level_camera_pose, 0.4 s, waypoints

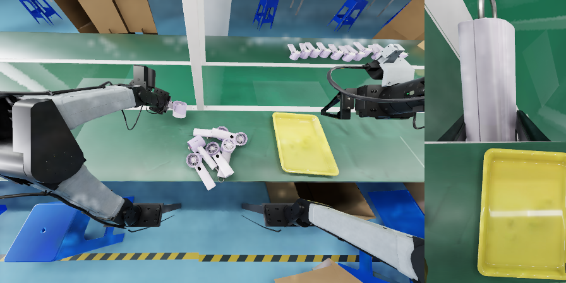R 370 252 221, 1 89 46, 100 -1 0, 98. L -219 463 442, 12 79 61, 38 -60 70, 33. Camera 550, 2 90 44, 100 -2 0
R592563305501589546600499500098 L445616361512579561538440570033

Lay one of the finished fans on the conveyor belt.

L438615381498556583515418555000
